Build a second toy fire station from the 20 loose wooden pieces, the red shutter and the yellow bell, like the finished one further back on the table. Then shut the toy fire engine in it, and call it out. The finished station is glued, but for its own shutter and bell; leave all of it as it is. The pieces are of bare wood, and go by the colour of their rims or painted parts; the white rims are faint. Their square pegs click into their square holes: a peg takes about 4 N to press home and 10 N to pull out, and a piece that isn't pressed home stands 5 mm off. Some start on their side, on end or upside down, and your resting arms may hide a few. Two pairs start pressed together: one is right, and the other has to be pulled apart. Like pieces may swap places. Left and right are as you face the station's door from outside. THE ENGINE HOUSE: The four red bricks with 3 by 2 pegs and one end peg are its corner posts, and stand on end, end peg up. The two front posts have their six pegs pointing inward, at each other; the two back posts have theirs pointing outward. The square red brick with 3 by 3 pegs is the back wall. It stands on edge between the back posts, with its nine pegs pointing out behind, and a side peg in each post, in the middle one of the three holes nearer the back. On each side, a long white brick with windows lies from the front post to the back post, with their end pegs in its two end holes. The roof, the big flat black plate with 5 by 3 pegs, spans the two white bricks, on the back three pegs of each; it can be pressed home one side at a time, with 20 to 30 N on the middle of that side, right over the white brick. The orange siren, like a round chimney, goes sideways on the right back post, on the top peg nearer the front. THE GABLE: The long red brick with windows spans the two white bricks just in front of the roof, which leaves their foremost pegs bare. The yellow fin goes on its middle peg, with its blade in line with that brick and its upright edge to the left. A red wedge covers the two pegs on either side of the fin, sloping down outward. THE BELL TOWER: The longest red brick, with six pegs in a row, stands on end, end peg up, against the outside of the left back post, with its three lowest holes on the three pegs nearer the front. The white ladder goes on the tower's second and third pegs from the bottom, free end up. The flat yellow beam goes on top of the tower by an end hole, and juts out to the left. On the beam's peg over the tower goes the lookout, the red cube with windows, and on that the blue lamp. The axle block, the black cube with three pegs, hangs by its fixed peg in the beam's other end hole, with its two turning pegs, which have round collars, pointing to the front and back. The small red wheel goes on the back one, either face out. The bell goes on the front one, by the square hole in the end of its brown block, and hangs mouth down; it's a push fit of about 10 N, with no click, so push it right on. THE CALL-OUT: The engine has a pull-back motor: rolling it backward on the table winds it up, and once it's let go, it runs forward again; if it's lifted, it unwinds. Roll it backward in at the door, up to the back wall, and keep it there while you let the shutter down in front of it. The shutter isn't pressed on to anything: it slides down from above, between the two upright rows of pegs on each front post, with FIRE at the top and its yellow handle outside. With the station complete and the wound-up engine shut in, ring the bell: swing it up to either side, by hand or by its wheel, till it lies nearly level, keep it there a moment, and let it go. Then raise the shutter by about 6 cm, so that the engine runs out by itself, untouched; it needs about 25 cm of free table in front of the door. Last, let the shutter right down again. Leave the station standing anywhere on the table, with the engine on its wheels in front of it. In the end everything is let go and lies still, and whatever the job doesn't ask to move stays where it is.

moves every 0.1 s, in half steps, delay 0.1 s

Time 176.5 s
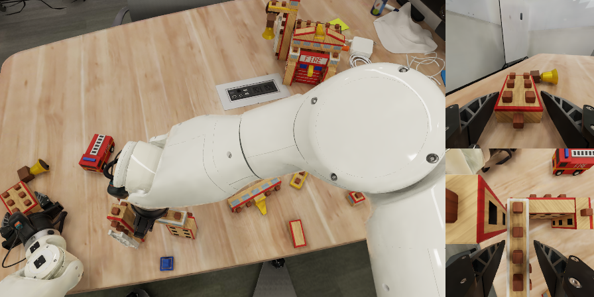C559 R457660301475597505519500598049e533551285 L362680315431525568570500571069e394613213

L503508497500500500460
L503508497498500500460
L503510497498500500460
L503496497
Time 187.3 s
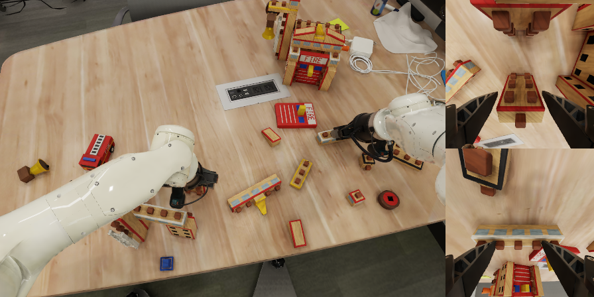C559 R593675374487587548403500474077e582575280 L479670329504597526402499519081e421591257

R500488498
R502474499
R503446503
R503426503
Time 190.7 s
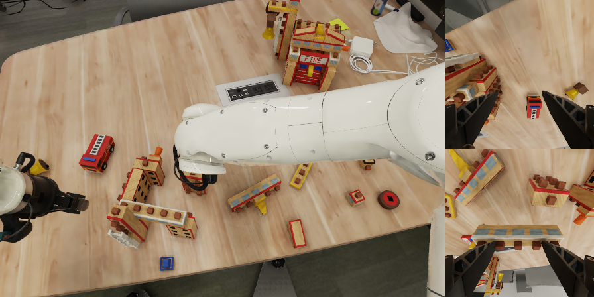C559 R492645342506586551401500510077e552550286 L410651306504597526402499519081e382569217

R380482461500508502490 L489506485
R389484465500508502490 L495502495
R418504472500506502490 Le503478503
R437520479500504502490e445534497 Le503472503
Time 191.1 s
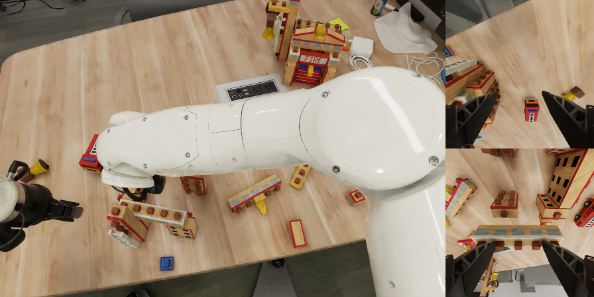C559 R470642335508586550401500517077e534554286 L408652303504597526402499519081e381567214

R470530487
R483528492
R494516499
R497508497 Le504484501
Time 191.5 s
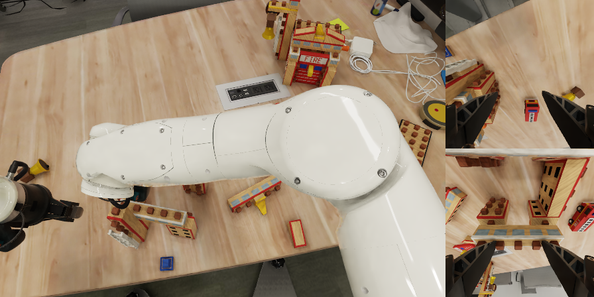C559 R464646333509586549402500519077e527558286 L408652303504597526402499519081e382565215

R499502498 Le503484503
hold
hold
hold
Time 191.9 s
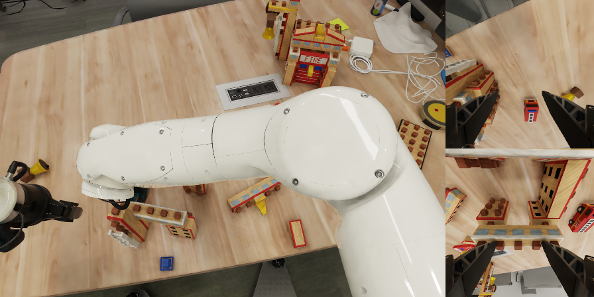C559 R464647333509587549402500518077e527559286 L408652303504597526402499518081e382563215

hold
hold
hold
hold
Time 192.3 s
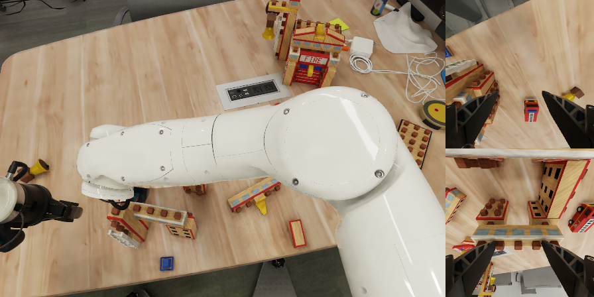C559 R464647333509587549402500518077e527559286 L408652303504597526402499518081e382563215

R500506498
R500510498
R502508499
R500504498
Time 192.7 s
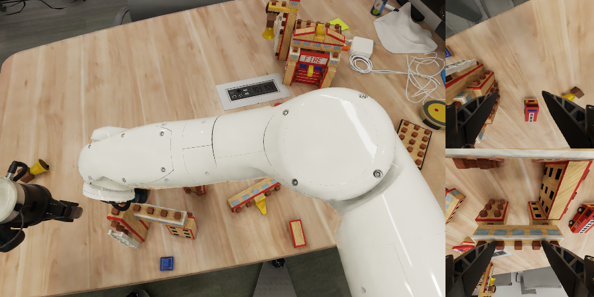C559 R464648332509587549402499518077e527559286 L408652303504597526402499518081e382563215

R500504500
R500506500
R500504500
R500504500
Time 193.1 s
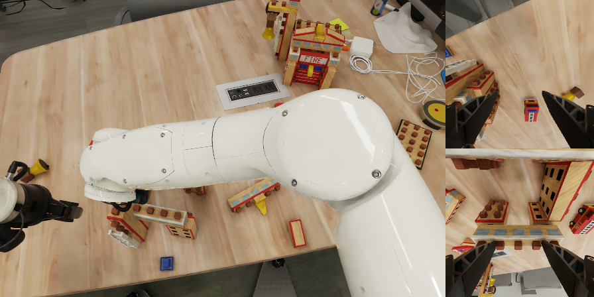C559 R464649332509587549402499518077e527560286 L408652303504597526402499518081e382563215

hold
R498504500
R498504500
hold
hold
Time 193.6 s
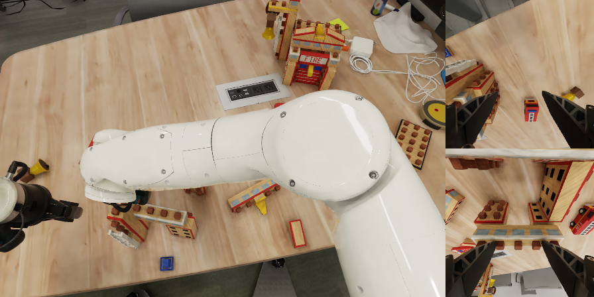C559 R464650332509587549402499518077e527560286 L408652303504597526402499518081e382563215

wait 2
R500502500
R500504498
R500504498498500500490
R501504496
R501506496
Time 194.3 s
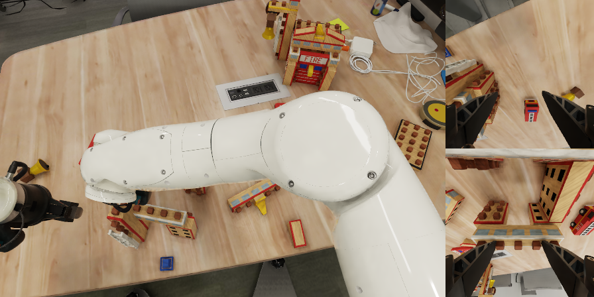C559 R464650332509587549402500518077e527561286 L408652303504597526402499518081e382563215

R501508496
R501508494
R501508494
R502510492
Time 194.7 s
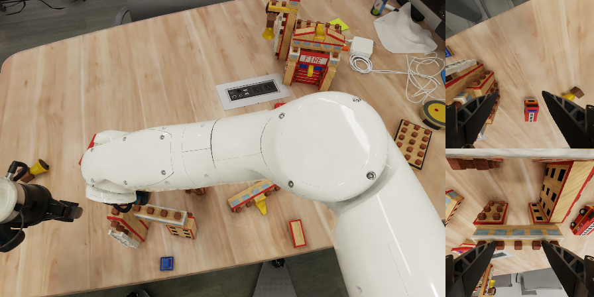C559 R464650332509587549402499519077e527561286 L408652303504597526402499518081e382563215

R502512492496498499490
R502514492
R502516490
R503516488
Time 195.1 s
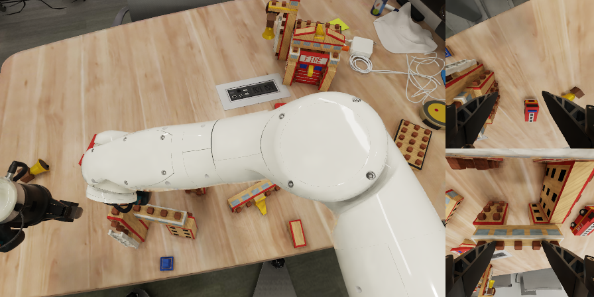C559 R464651332509587549402499518077e527561286 L408652303504597526402499518081e382563215

R503516488
R503516488
R503518486
R503516488
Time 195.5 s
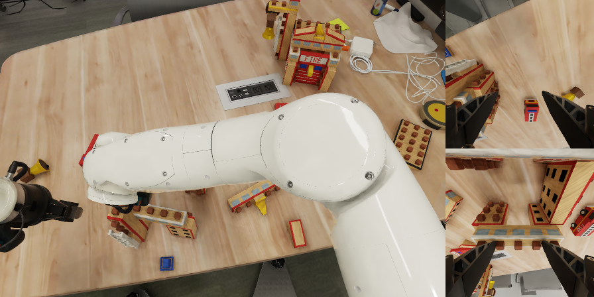C559 R464652332508587549402499518077e527562286 L408652303504597526402499518081e382563215

R503514488
R503514488
R503514488
R503514488
R503514488
R501508494
R500500500498500500490
hold
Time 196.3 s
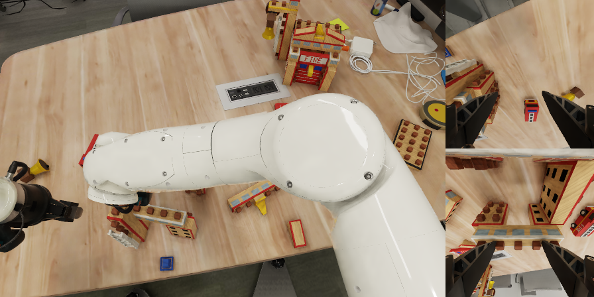C559 R464652332508587549402499518078e527562286 L408652303504597526402499518081e382563215

hold
hold
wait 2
R500502498500500500514
R500502498500500500514
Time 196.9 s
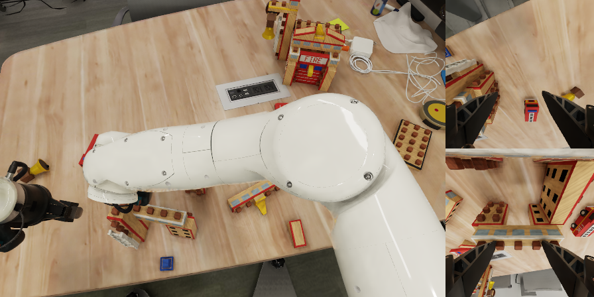C559 R464652332508587549402499518078e527562286 L408652303504597526402499518081e382563215

R500502498500500500512
hold
hold
hold
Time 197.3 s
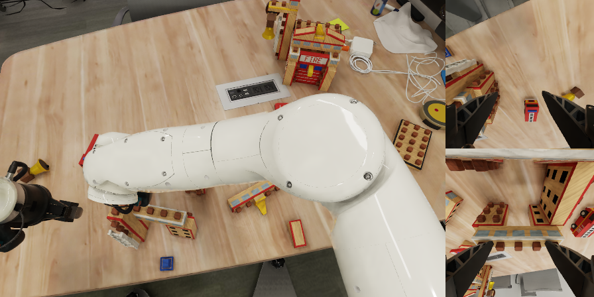C559 R464652332508587549402499518090e527561286 L408652303504597526402499518081e382563215

hold
R499488494
R499476487
R499454479
R500442473 Le505480505
R540460489502502500500 Le507474506
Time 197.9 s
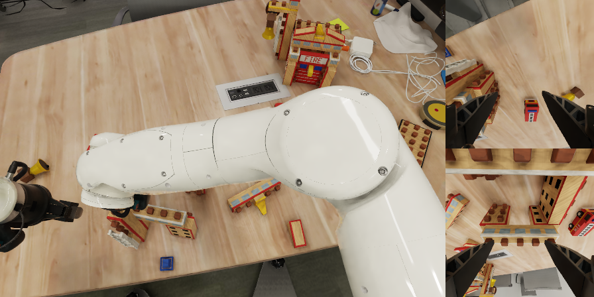C559 R464647328509587548402500518090e529558286 L408652303504597526402499518081e382563215

R581484505504506499500
R617506518505508497500
R624516521505506497500
R632520523505508497500 Le509472506
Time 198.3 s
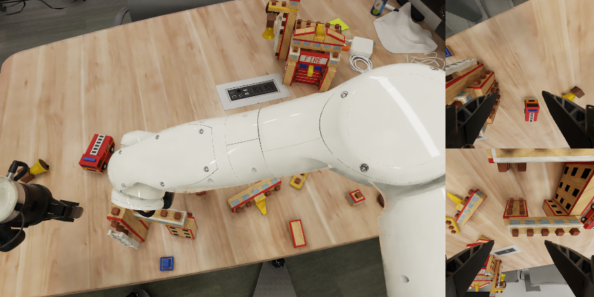C559 R481644329511586551402500522090e542553287 L408652303504597526402499519081e383560216

R630520523505508497500e604510496 Le510468509
R632520523504508499500e605516490
R633524519502510499500
R631522521505508497500
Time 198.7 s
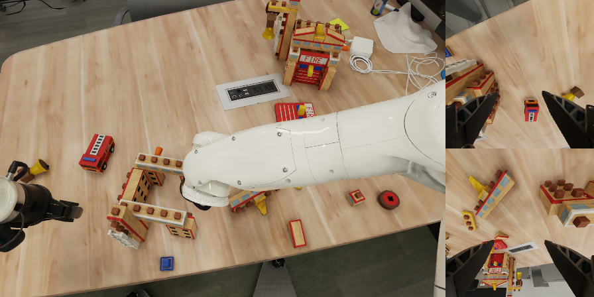C559 R508649335515583553404500527090e562554285 L408652303504597526402499519081e384557217

R628520522505508497500 Le510472509
R633522521505510497500e593522463 Le512468509
R632520523505510497500e595528457 L496498499
R633524519502510499500
